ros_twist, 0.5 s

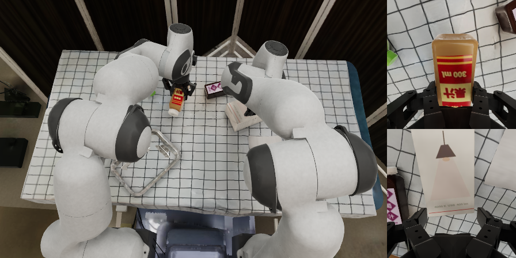R 534 -172 143, -4 14 -99, -94 -34 0, 76. L 587 84 105, -18 5 -98, -24 -97 -1, 43. Camera 5 -9 1133, 39 2 -92, 5 -100 -1

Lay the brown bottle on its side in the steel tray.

right_twist: {linear: {x: 0.000, y: 0.000, z: 0.000}, angular: {x: 0.00, y: 0.00, z: 0.00}}
right_gripper: {position: 0.076}
left_twist: {linear: {x: 0.000, y: 0.001, z: 0.001}, angular: {x: 0.00, y: 0.00, z: 0.00}}
left_gripper: {position: 0.003}
